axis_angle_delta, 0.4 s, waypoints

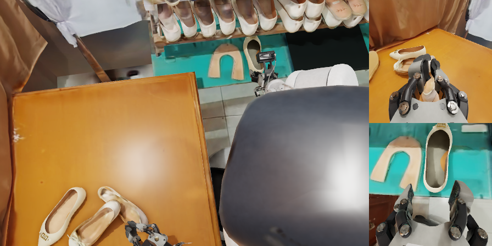R 53 -562 -64, 34 -69 -63, -90 -43 -1, 76. L 344 160 196, 95 -31 -9, -31 -95 0, 0. Camera 218 31 1030, 7 -24 -97, -96 -28 0

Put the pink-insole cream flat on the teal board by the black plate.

right position: -0.6 1.1 0.9; rotation: 0.29 0.90 0.31 0.5; gripper: 7.8
left position: 0.0 0.0 0.0; rotation: 0.49 0.80 0.33 0.1
